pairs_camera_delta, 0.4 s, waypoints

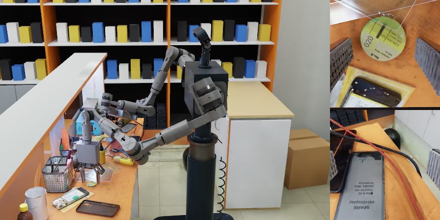R -218 49 2330, 35 18 92, 91 15 -38, 81. L -347 333 1730, 1 94 34, 98 7 -20, 64. Base. Camera 929, 0 -94 -34

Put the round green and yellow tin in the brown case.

R: position x=+0 y=+0 z=+0 rotation rx=+0.0 ry=+0.0 rz=+0.0 | L: position x=-1 y=+14 z=+5 grip=-1 | base forward=+0 left=+0 turn_left=+0.0
